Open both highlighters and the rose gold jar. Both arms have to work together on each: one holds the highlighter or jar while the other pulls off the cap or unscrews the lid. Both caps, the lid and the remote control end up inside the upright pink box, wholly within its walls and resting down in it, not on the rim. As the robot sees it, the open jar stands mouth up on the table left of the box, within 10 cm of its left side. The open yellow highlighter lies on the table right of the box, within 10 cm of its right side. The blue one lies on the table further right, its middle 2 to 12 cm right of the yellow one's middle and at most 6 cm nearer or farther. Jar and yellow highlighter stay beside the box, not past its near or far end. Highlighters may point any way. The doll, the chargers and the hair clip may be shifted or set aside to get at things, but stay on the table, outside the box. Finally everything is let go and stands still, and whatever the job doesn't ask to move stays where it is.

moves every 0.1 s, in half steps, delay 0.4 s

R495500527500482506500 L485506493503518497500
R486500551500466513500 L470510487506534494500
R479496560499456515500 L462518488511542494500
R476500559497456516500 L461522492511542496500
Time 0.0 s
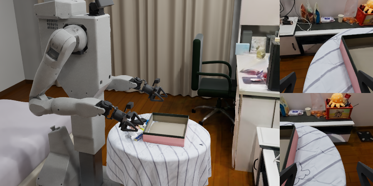C520 R502685626587537468467499406090e353675681 L543688738587537467465501406089e391675790

R477502561497456516474 L463520490511542494460
R478500565497456516474 L464518489510542492460
R478500565497456516487 L464518489510542492467
R480500564495456515500 L462518488511544494488
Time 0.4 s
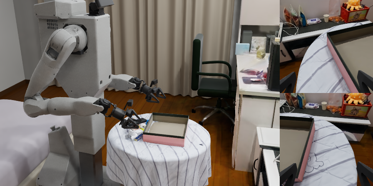C520 R500685637589544492492498400090e348673670 L535690733576536446441505419089e393672804

R481502566495456515500 L462520488511544494500
R483500565492456513500 L464518489510542492500
R483504565490456514500 L466518488508542493500
R481506568488456515500 L466518487508542493500
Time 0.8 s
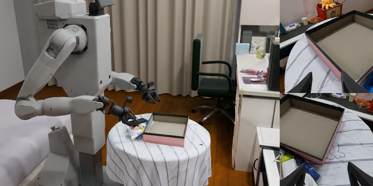C520 R496687652582554519524499403063e345670651 L528693730559536428420512441040e399668820

R483506565488456513500 L470514487510542492500
R484504565487456511500 L470514487509542490500
R490504550488464508500 L473512488507542491500
R494502538489472506500 L473514488508542493500
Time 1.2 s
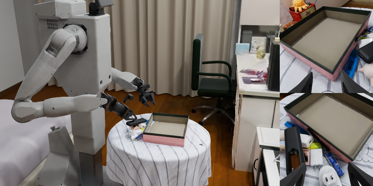C520 R491689669565564541553500415063e350667633 L518697726535538415407517469040e409663832

R500502513492486503500 L490506495506524494500
R503498497 L507498502502506495500
R504500492 L510496503
R500502494
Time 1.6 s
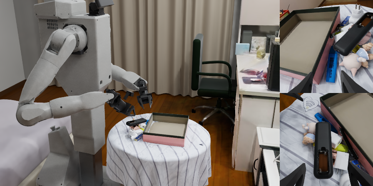C520 R488690682548571552574500433063e359665620 L509700723510542410402522500040e419660839

R498502494
R499502496
hold
hold
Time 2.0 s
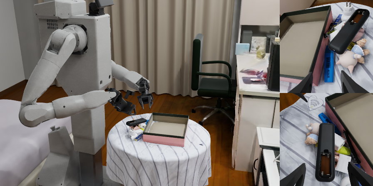C520 R488690682546572552575499434063e363666618 L510701723508543410403524503040e423661839

hold
R511528513500502500500 L504524486
R521554529 L506548475
R526574539501504502500 L510564467
R534566548 L518556466
R531542534 L517538475
R522524522 L514522487
R519514519 L511516490
R520516516 L511516490
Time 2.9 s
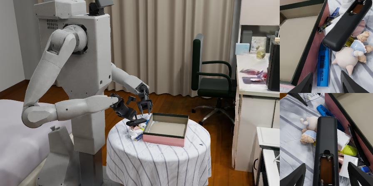C520 R491703687546573550574499433063e364669622 L510712718507543410403524504040e424664835

R515510512 L509520488
R506500513 L509516488
R505496507 L506510492
R504496505e498504511 L507502495
